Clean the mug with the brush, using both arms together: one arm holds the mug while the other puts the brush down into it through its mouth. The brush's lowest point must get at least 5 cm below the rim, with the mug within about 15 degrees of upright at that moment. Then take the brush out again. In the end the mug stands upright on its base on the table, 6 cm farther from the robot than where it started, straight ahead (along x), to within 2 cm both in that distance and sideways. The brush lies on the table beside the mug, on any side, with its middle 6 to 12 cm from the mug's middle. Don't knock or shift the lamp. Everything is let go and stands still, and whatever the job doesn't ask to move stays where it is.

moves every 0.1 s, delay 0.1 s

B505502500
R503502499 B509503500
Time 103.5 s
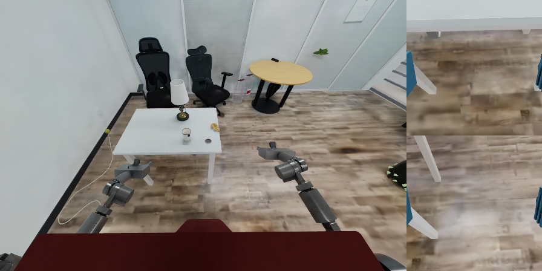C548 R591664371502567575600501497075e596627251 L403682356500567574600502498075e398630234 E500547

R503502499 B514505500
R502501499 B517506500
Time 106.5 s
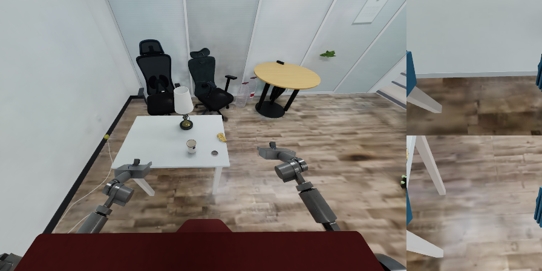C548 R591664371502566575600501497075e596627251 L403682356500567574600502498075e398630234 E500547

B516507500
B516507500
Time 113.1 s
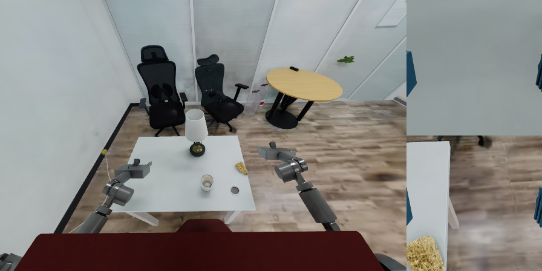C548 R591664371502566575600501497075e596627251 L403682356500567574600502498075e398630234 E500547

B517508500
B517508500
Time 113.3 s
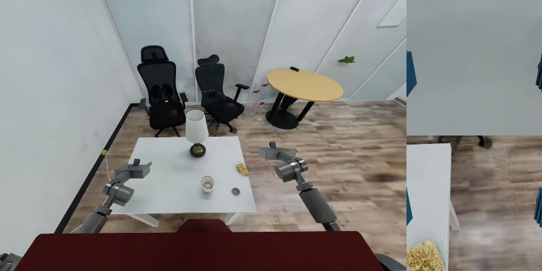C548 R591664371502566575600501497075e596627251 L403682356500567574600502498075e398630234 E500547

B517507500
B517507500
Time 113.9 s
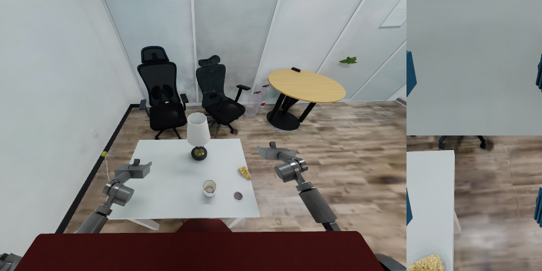C548 R591664371502566575600501497075e596627251 L403682356500567574600502498075e398630234 E500547

B517507500
B517507500
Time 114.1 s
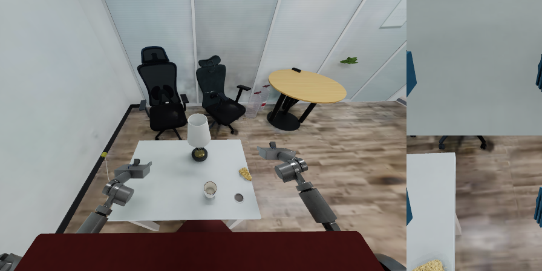C548 R591664371502566575600501497075e596627251 L403682356500567574600502498075e398630234 E500547

B517507500
B517507500
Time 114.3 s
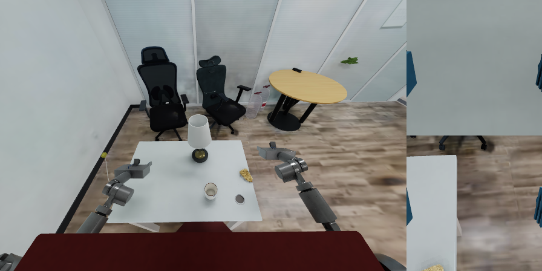C548 R591664371502566575600501497075e596627251 L403682356500567574600502498075e398630234 E500547

B517507500
B517507500
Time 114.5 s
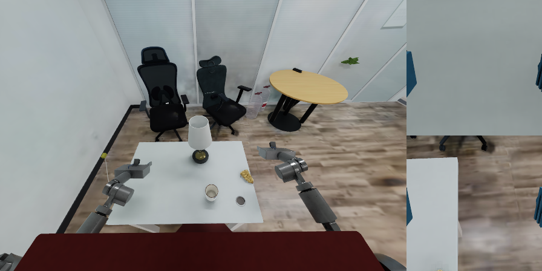C548 R591664371502566575600501497075e596627251 L403682356500567574600502498075e398630234 E500547

B517507500
B517507500
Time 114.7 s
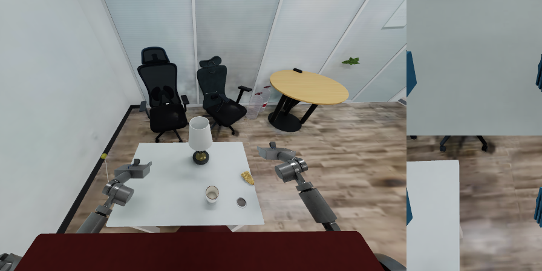C548 R591664371502566575600501497075e596627251 L403682356500567574600502498075e398630234 E500547

B516507500
B516507500
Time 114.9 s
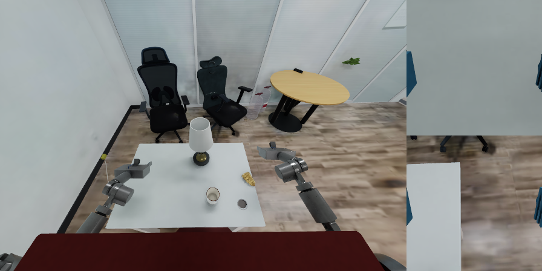C548 R591664371502566575600501497075e596627251 L403682356500567574600502498075e398630234 E500547

B516507500
B517507500
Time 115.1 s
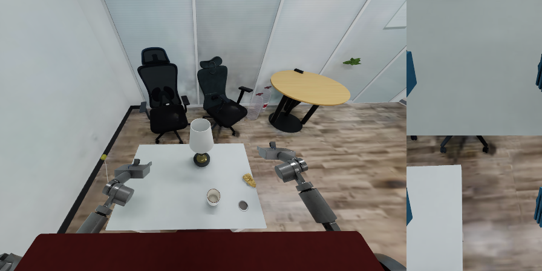C548 R591664371502566575600501497075e596627251 L403682356500567574600502498075e398630234 E500547

B517507500
B517507500
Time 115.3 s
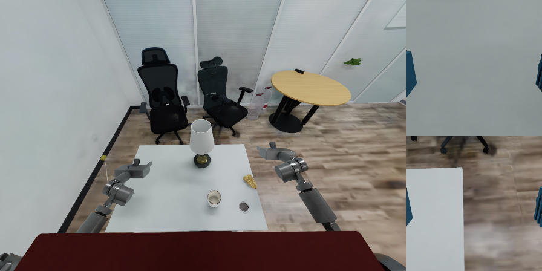C548 R591664371502566575600501497075e596627251 L403682356500567574600502498075e398630234 E500547

B517507500
B517507500
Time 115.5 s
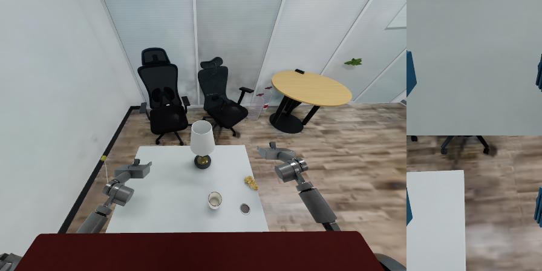C548 R591664371502566575600501497075e596627251 L403682356500567574600502498075e398630234 E500547

B517507500
B517508500
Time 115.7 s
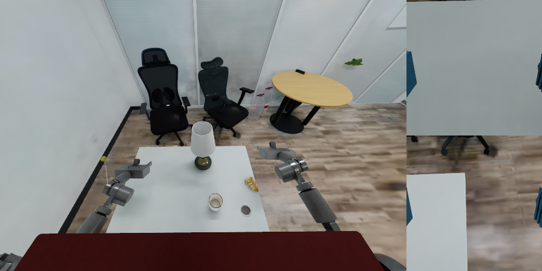C548 R591664371502566575600501497075e596627251 L403682356500567574600502498075e398630234 E500547

B517508500
B517507500
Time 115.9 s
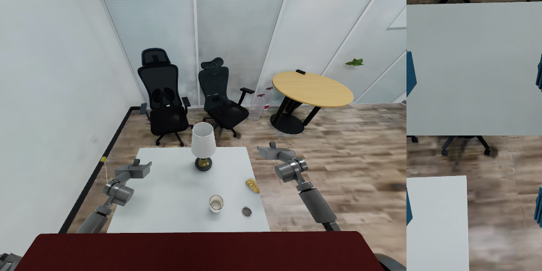C548 R591664371502566575600501497075e596627251 L403682356500567574600502498075e398630234 E500547

B517507500
B517507500
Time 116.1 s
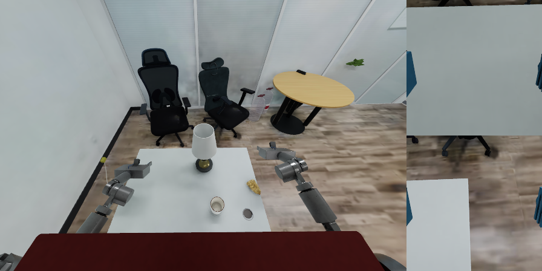C548 R591664371502566575600501497075e596627251 L403682356500567574600502498075e398630234 E500547

B517507500
B517507500
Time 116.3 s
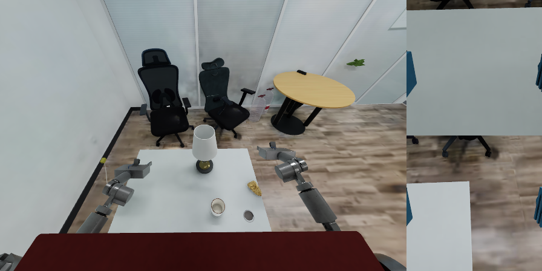C548 R591664371502566575600501497075e596627251 L403682356500567574600502498075e398630234 E500547

B517507500
B517507500
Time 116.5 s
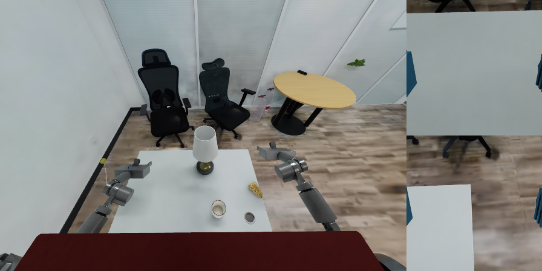C548 R591664371502566575600501497075e596627251 L403682356500567574600502498075e398630234 E500547

B517507500
B512505500
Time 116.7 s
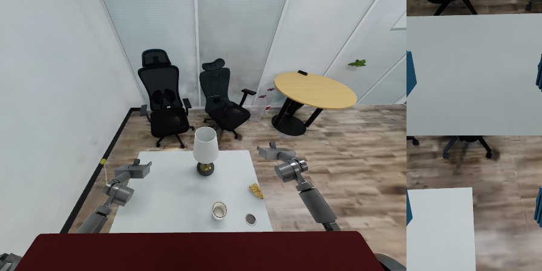C548 R591664371502566575600501497075e596627251 L403682356500567574600502498075e398630234 E500547

B507504500
hold
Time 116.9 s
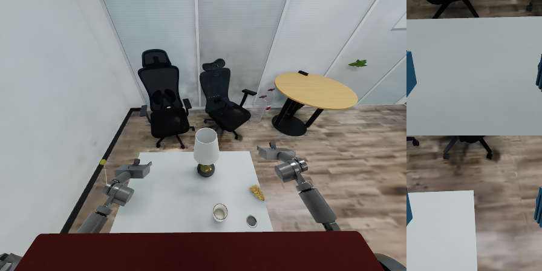C548 R591664371502566575600501497075e596627251 L403682356500567574600502498075e398630234 E500547

hold
hold
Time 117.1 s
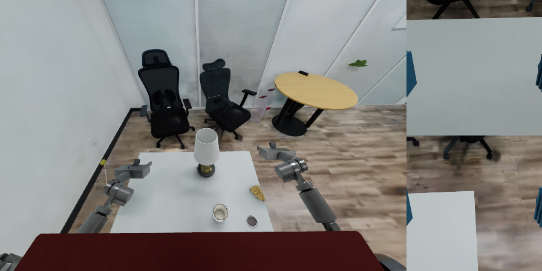C548 R591664371502566575600501497075e596627251 L403682356500567574600502498075e398630234 E500547

hold
R499500497498498499500 L510498493501503499500
R497500493496496499500 L520497486503507498500
R496501488494494499500 L534496476504511497500
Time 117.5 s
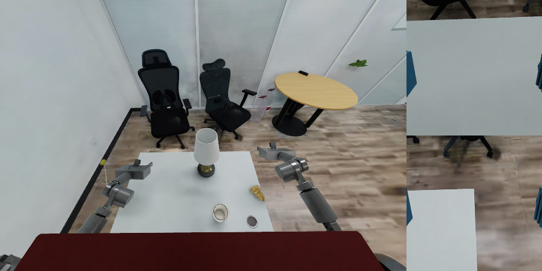C548 R591664370501568573600500499075e597627251 L406681354503566575600501495075e397630232 E500547

R495501484492493498500e530491504 L543495469505514496500
R495501483492492497500e535489506 L547494466506515495500
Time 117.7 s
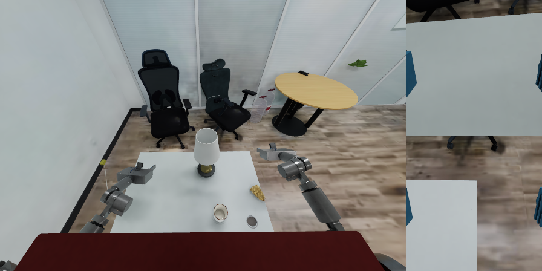C548 R590664367498571570600500504075e600626251 L414680349512563577599499486075e395630226 E500547

R497502483492492496500 L547494466506515496500
R495501483491492498500 L547494466506516496500
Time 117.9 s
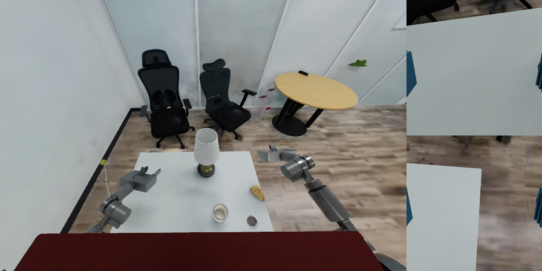C548 R589665363496576565600497510075e607624253 L424678342522558578597497475075e393629219 E500547

R495501483491492498500e523488510 L547494465505516496500
R495501483492492498500e526485510 L546493466505515496500
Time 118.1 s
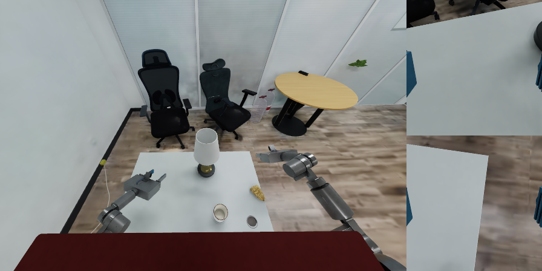C548 R587665359493580560599497516075e610622254 L434677335533554577593496463075e390627214 E500547

R496501483492492497500 L547493466506515495500
R496501483492492497500 L547494466506515495500
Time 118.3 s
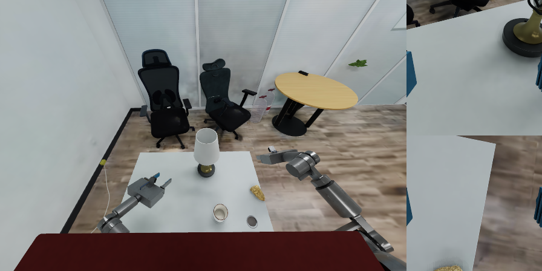C548 R586666356491584554597496522075e615619256 L444675328544549575588494453075e387626211 E500547

R495501483491492497500e517486512 L546494466506515496500
R495501484491492498500e519483514 L545493467506515496500
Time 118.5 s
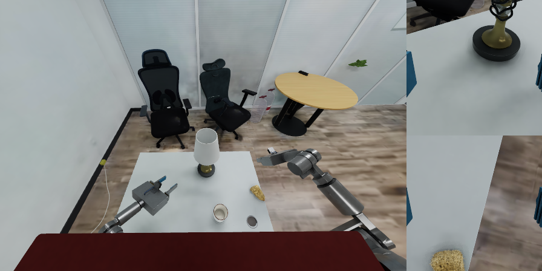C548 R585666352489587548596496529075e617617258 L454673321554544572582494443074e385625209 E500547

R497500484492492497500 L546493466505515496500
R496500483492492497500 L547493466506515496500
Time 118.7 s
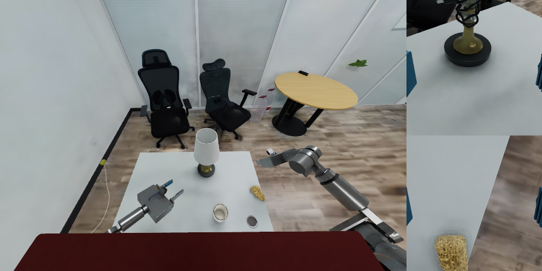C548 R584666348489590541594496534075e620614261 L464671314563539567575494434074e383624209 E500547

R494501483492492498500e511485513 L547494466506516495500
R494501483491492498500e515481515 L546493466506516495500
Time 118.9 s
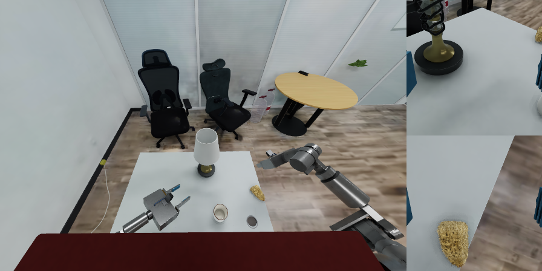C548 R583667344488593535591497541075e621612264 L474670306571534561566495425074e382624211 E500547

R496500484491492497500 L545492467506515496500
R496500485493492498500 L542493470505513496500
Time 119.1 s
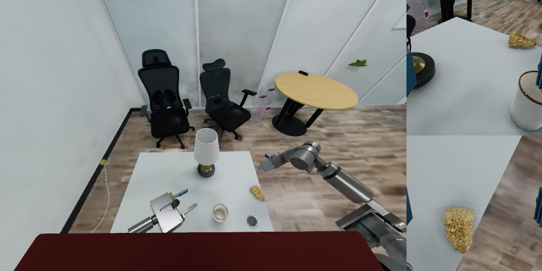C548 R581667341488595528589498546075e624608267 L484669299579529554557496418074e381625214 E500547

R496500487494493498500e511482512 L537494474505512497500
R499500491495496498500 L525496482504509498500
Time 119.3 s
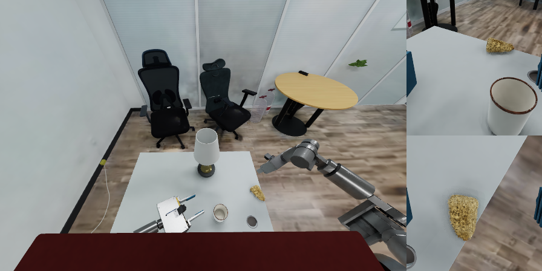C548 R581667337488597522586499551075e626605269 L493668292585525547549498413074e382626217 E500547

R499500495497498499500 L515498489502505498500
R499500498 L506499496
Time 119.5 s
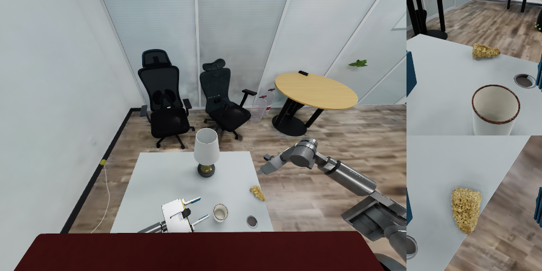C548 R580667336488597519584500554075e627603271 L497667289588523542544500410074e383627219 E500547

Re506493502 L502499499
Re506493502
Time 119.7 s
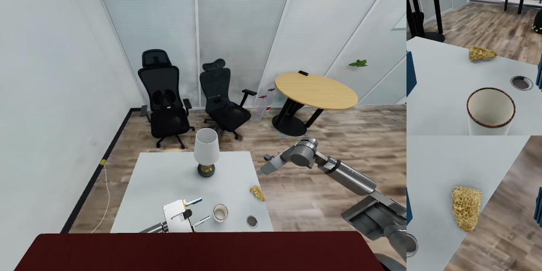C548 R580667335489598518584500554075e627603271 L498667288588522542543500410074e383627219 E500547

hold
hold
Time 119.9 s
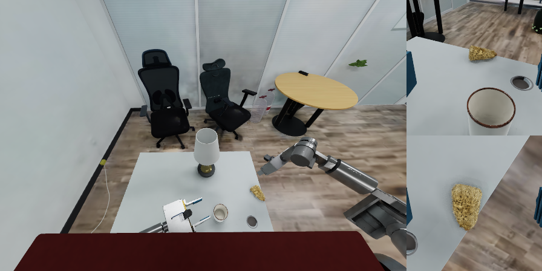C548 R580667335489598518584500554075e628601272 L498667288588522542543500410074e383627219 E500547

R500507500e501507499 L500507500e499507500
R500514500e501514499 L500514500e499514500
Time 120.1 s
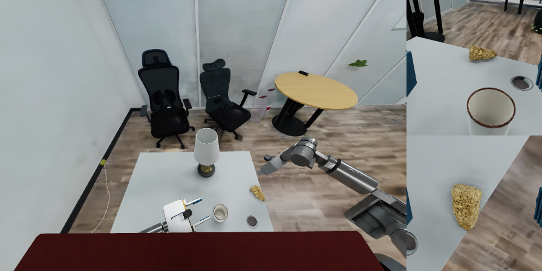C548 R580667335489598518584500554075e628601272 L498667288588522542543500410074e383627219 E500547

R500518500e501518499 L499518500e499518500
R500519500e501518499 L500518500e500518500
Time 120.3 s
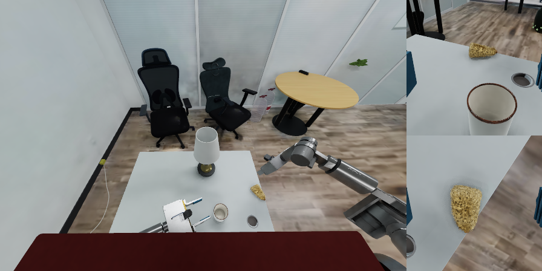C548 R580667335489598518584500554075e628601272 L498667288588522542543500410074e383627219 E500547

R500518500e501518499 L500519500e500518500
R500518499e501517499 L500518500e500518500
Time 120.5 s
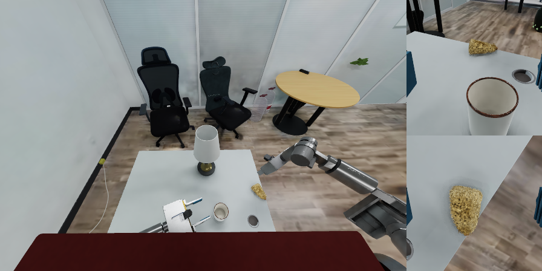C548 R580667335489598518584500554075e628601272 L498667288588522542543500410074e383627219 E500547

R500518500e501517499 L500518500e500518500
R500518500e501518499 L500518500e500518500
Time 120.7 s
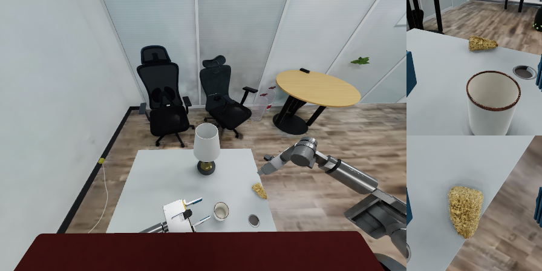C548 R580667335489598518584500554075e628601272 L498667288588522542543500410074e383627220 E500547

R500518500e501518499 L500518500e500518500
R500518500e501518499 L500518500e500518500
